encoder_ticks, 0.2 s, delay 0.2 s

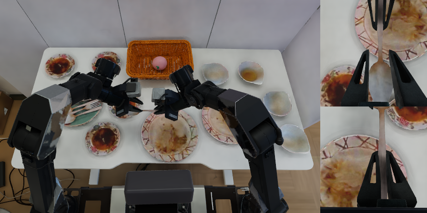R joints 34 129 -83 17 37 -46, 331 6 122, 1 70 -71, 100 -1 0, 11. L joints -23 121 -81 28 -42 58, 334 69 154, 0 -71 -71, -100 0 -1, 27. Camera 2 -2 856, 43 -1 -90, -1 -100 0
2436,3510,1103,2242,2468,1529,11,1782,3427,1130,2367,1573,2708,27

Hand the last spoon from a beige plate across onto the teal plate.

2434,3509,1102,2246,2470,1528,0,1758,3443,1177,2290,1582,2681,28
